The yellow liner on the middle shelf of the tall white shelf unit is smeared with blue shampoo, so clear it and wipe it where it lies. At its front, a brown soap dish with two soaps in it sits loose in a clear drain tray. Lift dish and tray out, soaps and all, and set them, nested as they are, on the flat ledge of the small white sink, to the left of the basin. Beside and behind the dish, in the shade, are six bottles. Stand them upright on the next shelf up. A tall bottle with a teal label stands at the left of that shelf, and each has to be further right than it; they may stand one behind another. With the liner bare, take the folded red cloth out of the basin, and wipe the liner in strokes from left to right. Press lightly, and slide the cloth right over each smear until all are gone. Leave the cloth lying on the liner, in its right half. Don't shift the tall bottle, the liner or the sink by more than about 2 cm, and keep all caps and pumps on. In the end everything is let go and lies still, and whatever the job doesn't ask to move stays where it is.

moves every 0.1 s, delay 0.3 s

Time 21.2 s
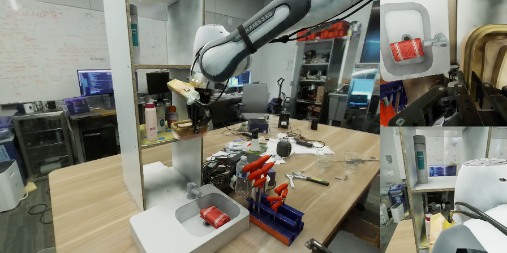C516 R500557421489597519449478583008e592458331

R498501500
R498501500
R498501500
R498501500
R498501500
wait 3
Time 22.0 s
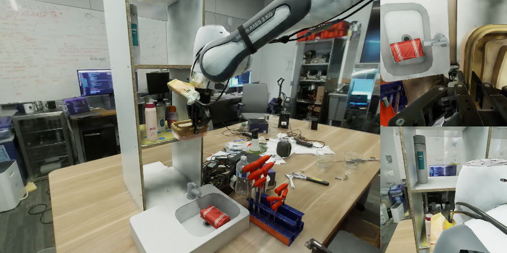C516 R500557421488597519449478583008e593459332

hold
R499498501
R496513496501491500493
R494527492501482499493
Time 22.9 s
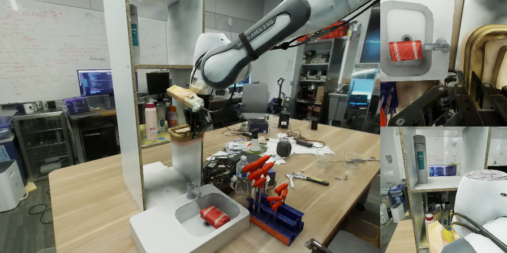C516 R498563418486598517434478572008e594461336

R481565475499459501493
R479558473500458501493
R478553472500458501493
R476546471501458500493
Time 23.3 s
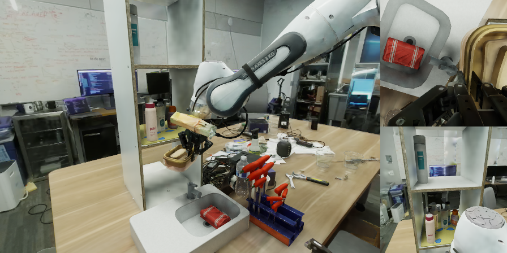C516 R495583412481598509411479540008e597469347

R473540470501459500493
R472535469501459500493
R473532467501458499493
R476533470501461498493
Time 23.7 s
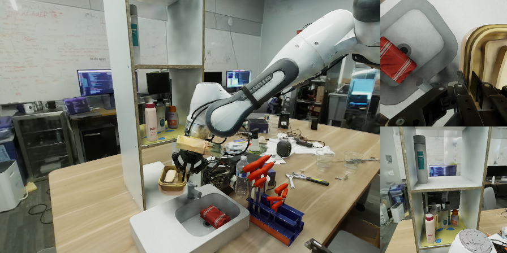C516 R489598402478598499402478499008e597480358

R479535473501465497493
R486539482502475497493
R492542490502484498493
R497543497502491498493
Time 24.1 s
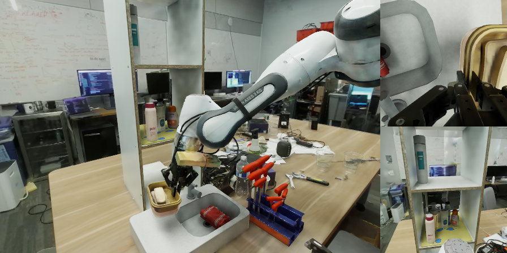C516 R480607392479597490411477461008e594489364

R500541500501495498493
R499535502502497499493
R498530501
R497520501
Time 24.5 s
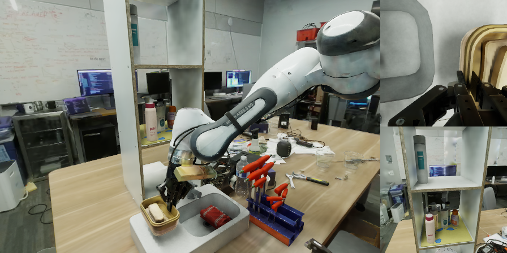C516 R478618388482597487418478447008e589496368

R498512500
R499509500
R500509499
R500509499502499499525
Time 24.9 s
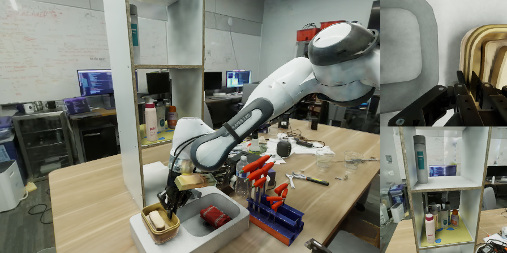C516 R478624388482597487419477446008e587500370

R500510499502499499525
R501510499502499499524
R501507498501500499515
R500501499500501499507
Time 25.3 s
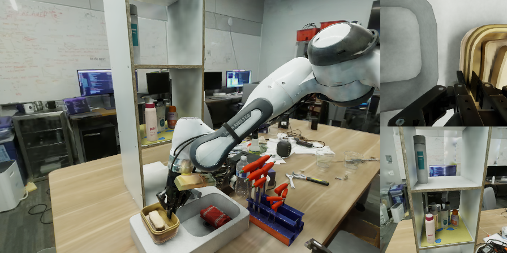C516 R477624389482597487419478445008e587500370

R500498500
R501497501
R501497500
R501498499
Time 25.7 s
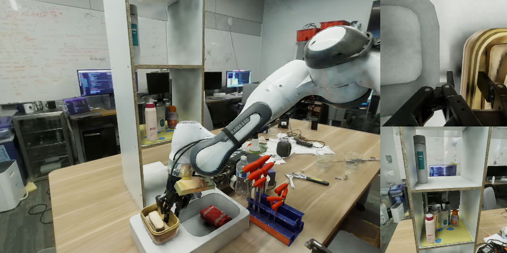C516 R477627388483598488420479444033e585502370

R501498499
R502498499
R502498499
R502498499
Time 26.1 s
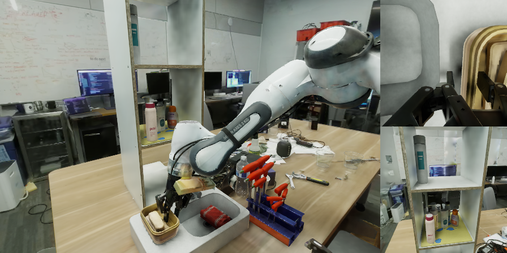C516 R477627389482598488419479445033e585502370

R502498499
R502498499
R505481501
R508465503
R513445502502493498500
R519433497504486496500
R525425488508472492537
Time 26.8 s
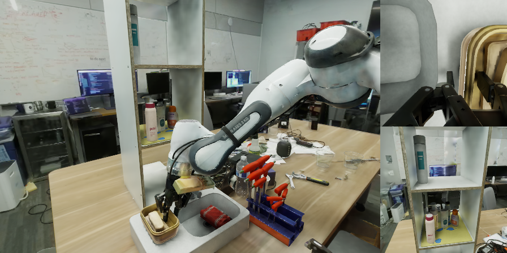C516 R476625389483598488419479445033e586500370

R528422481512461489537
R525430493521457492535
R521439509528457496526
R514462540537467504517
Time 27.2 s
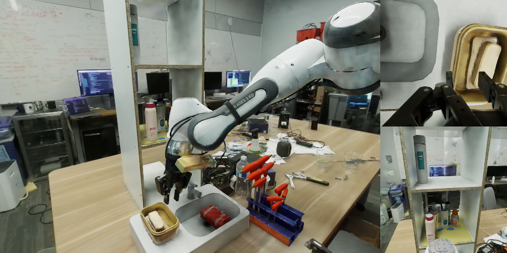C516 R479606389488599491429485432039e590490365

R507481565542475512509
R499491575541483520500
R499497555528490518500
R493494545521494518500
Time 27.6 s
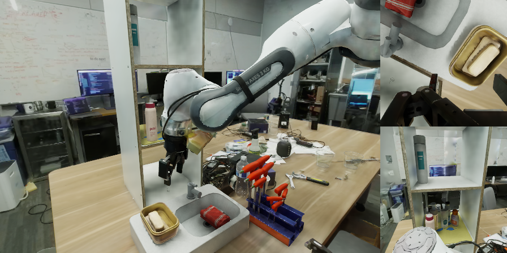C516 R480589390491599511456506410069e592477355

R489491534517495517500
R480475535515499524500
R482473526509500522500
R479466527506501528500
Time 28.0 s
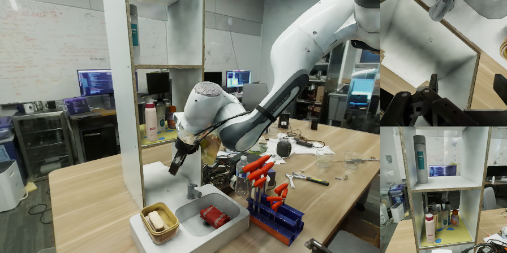C516 R481588412470584545464534413070e591473351

R483473521502501524500
R481459515496504532500
R479446510490506540500
R480441507488506541500
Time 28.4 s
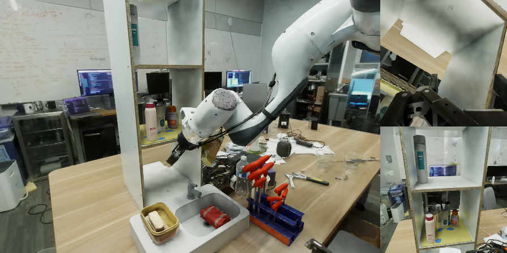C516 R478580420456570557457539419070e591473352

R484443507488506539500
R490463507490504527500e549554527
R494482504493502516500e533543521
R496495501495501509500
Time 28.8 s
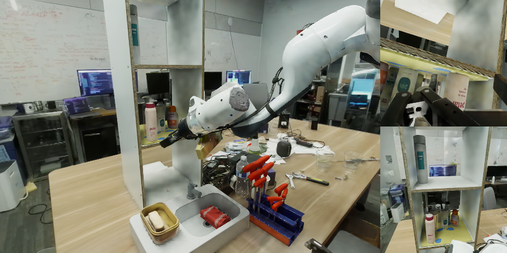C516 R472563424437551559441517421070e604480357

R497499500498500505500
R499498500
R501498501
R502498501
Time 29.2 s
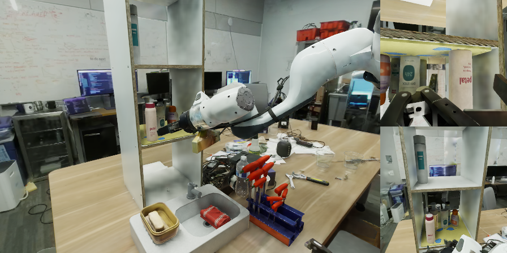C516 R470557425431543558436501423070e614490362

R503499501
R502500501
hold
hold
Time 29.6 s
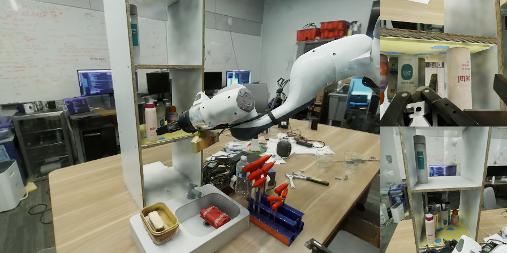C516 R469556425430542557437499423070e615493363

hold
hold
hold
hold
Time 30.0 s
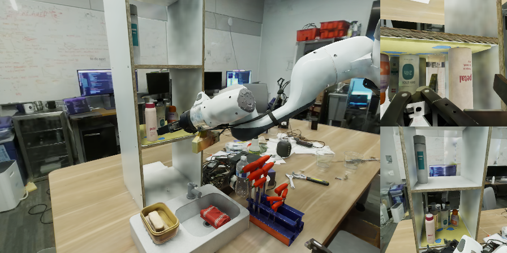C516 R470557425430542557437499423070e616494364

hold
R486500510500500499495
R473501520500500499495
R461501528
R454503532e454519518
R454503531e455521517
R458504530
R472506522497499501500
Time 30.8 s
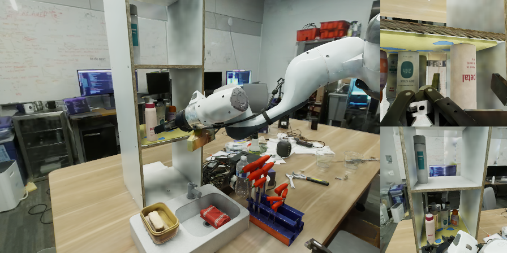C516 R466556429430541558436501423064e612494365

R483506514497498501500
R491506507497498501460
R496506504497498500460
R497506502497498500460
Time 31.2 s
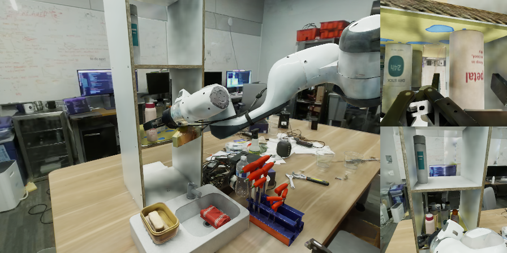C516 R454555437431541559435502424064e601499369

R497506501497498500460
R496504501498499500460
R497504501499499500465
R498489500499500499469
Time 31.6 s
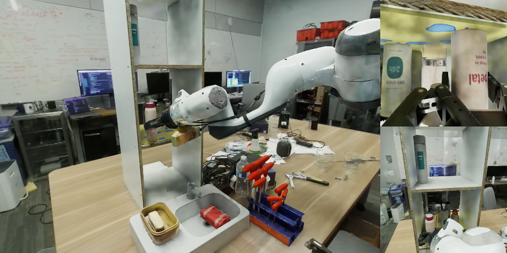C516 R453556438430541558436501423040e600500370

R500473499499500499469
R517464486500501500469
R535456475
R556450469504511503490
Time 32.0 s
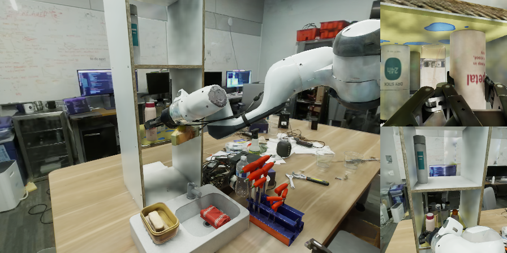C516 R452556439429543557437499422032e599500370

R573450467504521506490
R581448473506530507490
R581447477507534508490
R571441487506527505490e543447439
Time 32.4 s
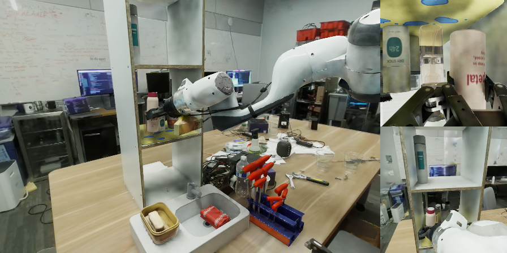C516 R458543435429540558435495424032e606494366

R562436495504519502490e534453442
R552430506501509498490
R545425515500502494490
R532420514500496492490
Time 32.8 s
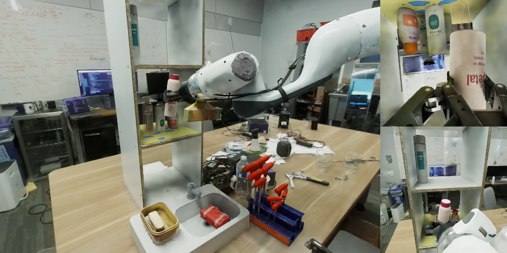C516 R478526430444534576418490444032e622482353

R522415514501493491490
R505412507503492491490
R492412501504491491490
R484424495506492492490
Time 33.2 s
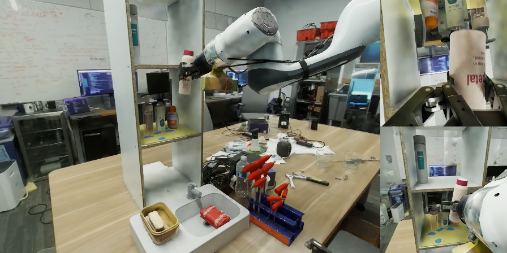C516 R490506434446540574417489445032e630476342

R481437493506493493490
R487461496505497494490
R494479499504500495490
R501490501503502496490
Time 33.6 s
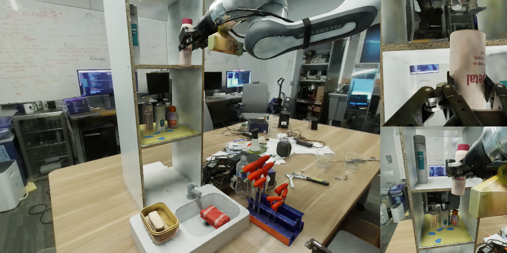C516 R488481435440542568423494436032e629473339

R505495502502503496490
R507495503502503496490
R506495503502503497490
R505494501502503497490
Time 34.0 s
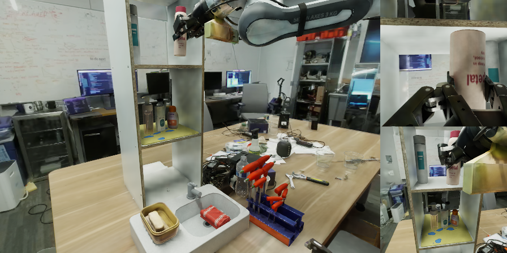C516 R484475433438542566426496433032e626472341

R504496500502502498490
R504498500
R503499501
R503501501
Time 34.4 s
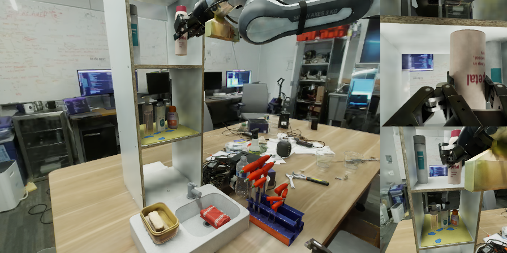C516 R485474434439542567425498434032e626472340

hold
hold
R500501498
R499501498
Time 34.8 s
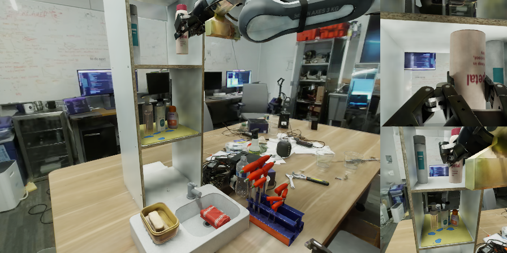C516 R486473434441542569424501435032e625471339

R499501498
R499501498
R499501498
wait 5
R487501514
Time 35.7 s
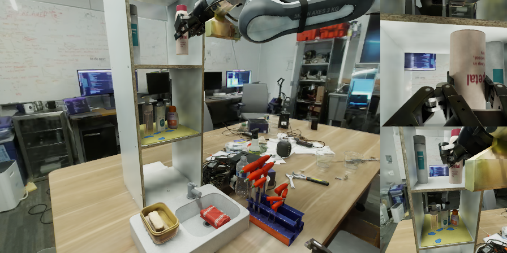C516 R486474434441543569424501435032e625471339

R474502529
R454503549
R439502564
R429499572
R426497575503499499490e403528545
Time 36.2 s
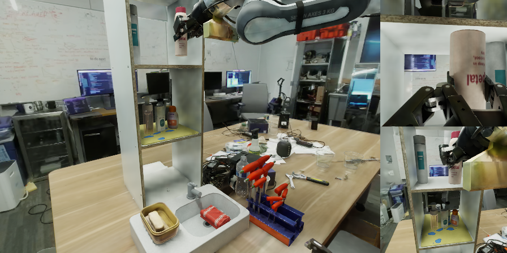C516 R484475437441543568424499435032e622472342

R430500572503499499490e403536539
R435506569
R444515560
R450527553
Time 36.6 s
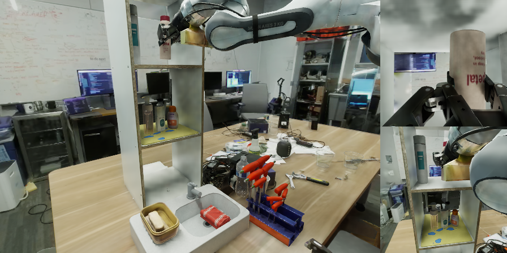C516 R467476456441543568424498435032e602477354

R463536539499499497490
R472541528499499496490
R481534516499499495490
R487526509500499495490
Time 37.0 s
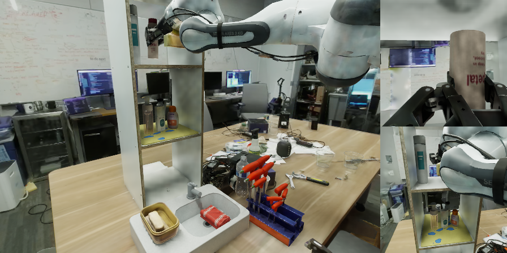C516 R453476472440540569424498435032e581487362

R490519504500499495490
R490517501501499495490
R489519499500499495527
R488520498500499494527
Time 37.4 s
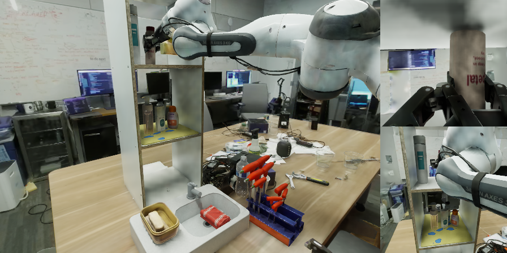C516 R450481477439540569424496435032e574493364

R489518499500499495527
R492514500500499496520
R497510502500500498511
R501506502
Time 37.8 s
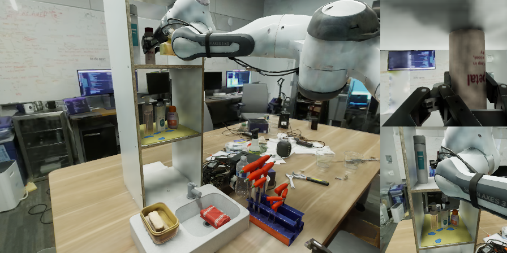C516 R448482477440541569424498435043e573494364

R503503502
R502500501
hold
hold
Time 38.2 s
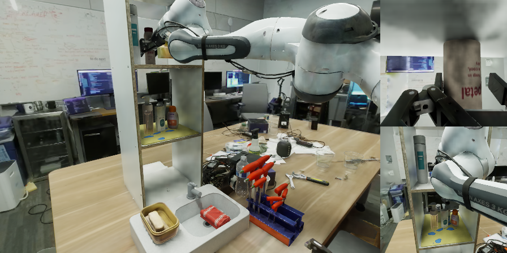C516 R447485478441542568424500435059e571495364

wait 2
R506488493
R511477487
R527476469
R542482453
R556492438
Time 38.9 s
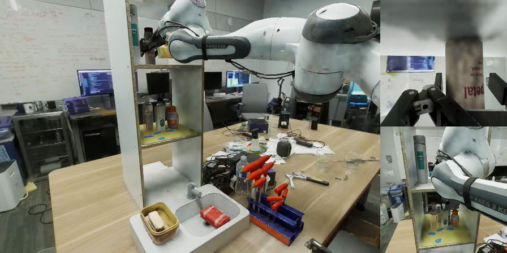C516 R447484478440542569424499435059e572494364

R564502429499501497500
R568513423499501497500e586429437
R568519420498502496500e577433424
R567529421498503495500
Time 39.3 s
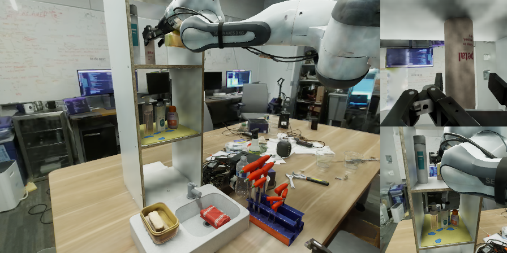C516 R456474468439540568425498434059e586485360

R566535423498504494500
R552558441501504491500
R539577459505504489500
R522591474506502490500e481470452
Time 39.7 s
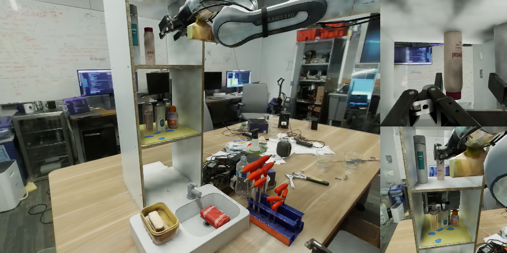C516 R473471450438539568426500433059e608471347

R511593482505500492500
R500590485500498497500
R492586486495495502500
R481581484491493508500
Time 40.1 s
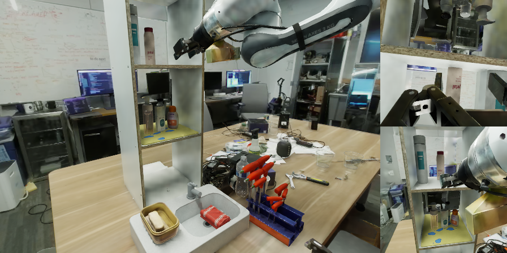C516 R488493435445542572425512435059e618462331

R473578481488491513500
R465576478490494513500
R460577478492498512500
R452569487495501509500
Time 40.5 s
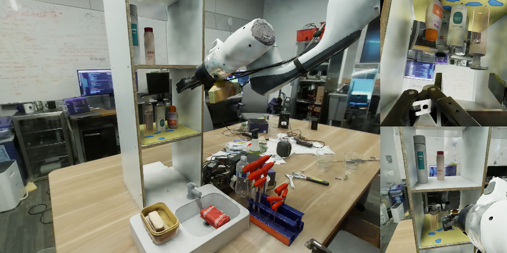C516 R489518433445544571426513434059e613461332

R445559497496502507500
R443540515497502506500
R442525531498501505500e460550544
R447513539499500505500
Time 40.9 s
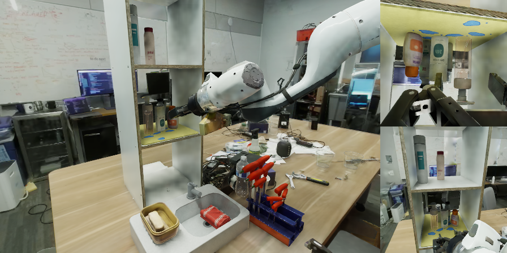C516 R479545430441544568426505433059e616478352

R452508541500499504500
R466504528500498503500
R477502515500497502500
R486499504499497502500
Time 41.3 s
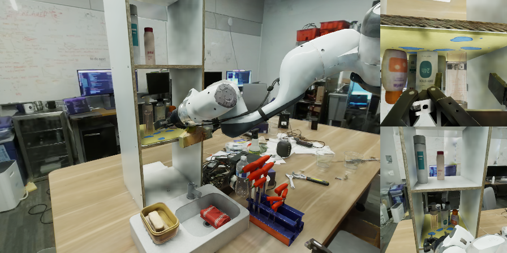C516 R465556438442544569424501435059e607491365

R491496499499496502500
R493495496500496501500
R493496494500496501500
R494497495
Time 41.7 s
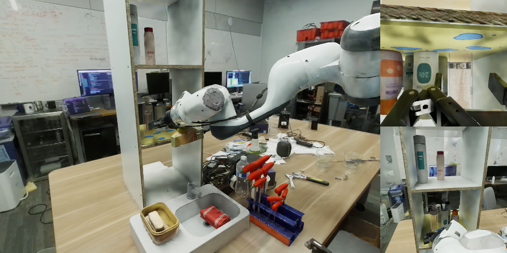C516 R460558444442543569423501436059e601498369

R496498496
R497499498
hold
hold
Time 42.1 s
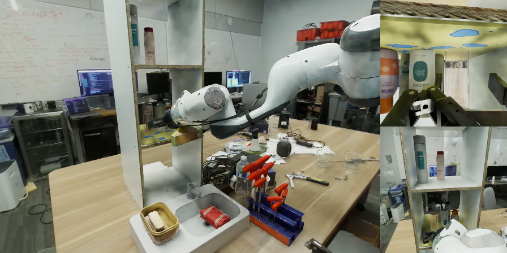C516 R459557444440543568425500434059e601498369

hold
hold
hold
hold
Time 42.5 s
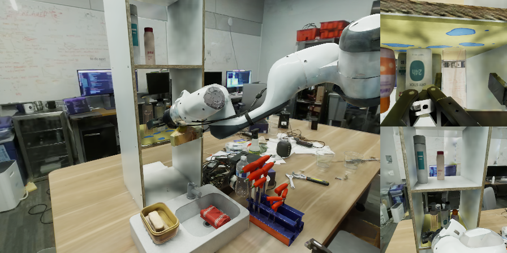C516 R458557443439542567426500433059e601498369

hold
R490502513
R480504526
R471505535
R465506538
R464507536
R466508534497500501500
R477509524497500501500
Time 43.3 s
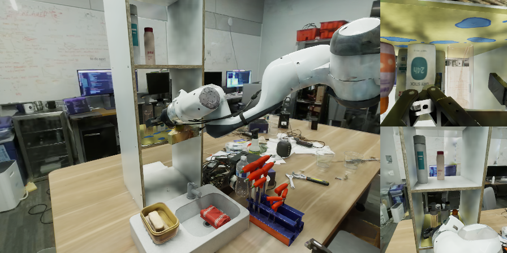C516 R456556449440541568426502433059e597500370

R487510515497500501500
R495511508496500500460
R500511505496501500460
R501511503497501500460
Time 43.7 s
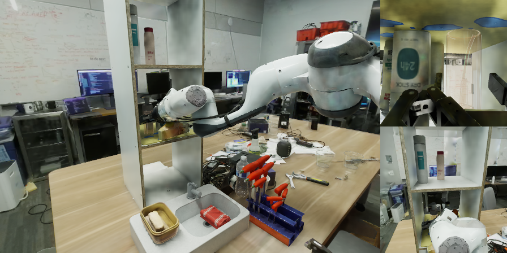C516 R445555458439540568426502433059e585506372

R501511501497501500460
R500511500497500499460
R500510500497500499460
R501494499498500499460
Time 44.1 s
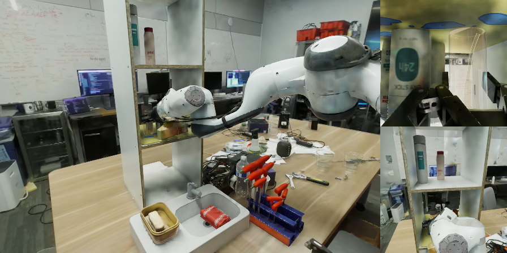C516 R445556460439540568426501433044e584508372

R501477498
R516471482
R531465466
R551466448
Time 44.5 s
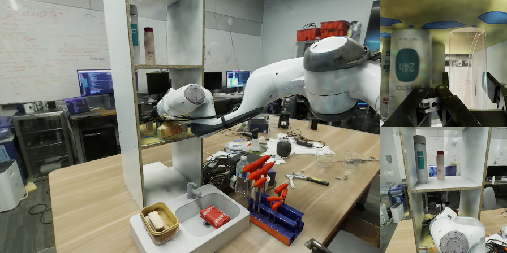C516 R445556460439542567426500433044e584508372

R567472437502502498490
R579474434503506498490
R584476434504510498490
R586467446505518500490e558416432
